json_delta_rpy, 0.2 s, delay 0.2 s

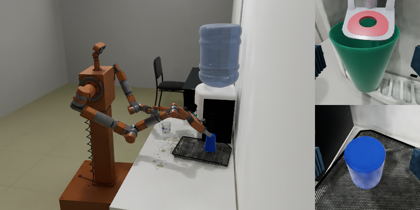R 783 -244 139, 74 20 -64, 26 -97 -1, 88. L 690 47 129, 93 24 -27, 26 -97 0, 88. Base. Camera 642 -1913 922, -10 93 -34, 99 11 0

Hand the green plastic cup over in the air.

{"left": {"position": {"x": 5.6, "y": 0.5, "z": -2.0}, "rotation": {"roll": 0.0, "pitch": 0.1, "yaw": 0.0}}}
